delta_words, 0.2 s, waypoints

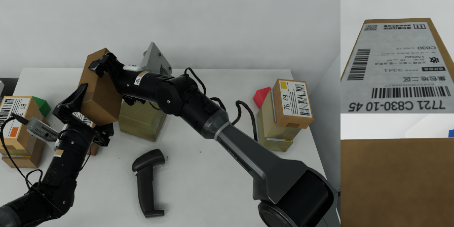R -135 496 425, -72 45 53, 50 87 -6, 83. L -150 502 365, 28 -11 95, -51 -86 5, 83. Camera 779, 2 83 55, 100 -3 0

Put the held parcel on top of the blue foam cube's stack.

R open 11 L right 0 tipaway 0 close 41
